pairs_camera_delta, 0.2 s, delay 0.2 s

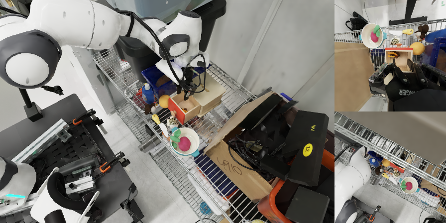R 68 -74 879, -1 69 72, -59 -59 55, 46. Camera 855, 0 -51 -86

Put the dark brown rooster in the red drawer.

position x=-91 y=+6 z=-15 rotation rx=+3.3 ry=-7.1 rz=-24.2 grip=-7
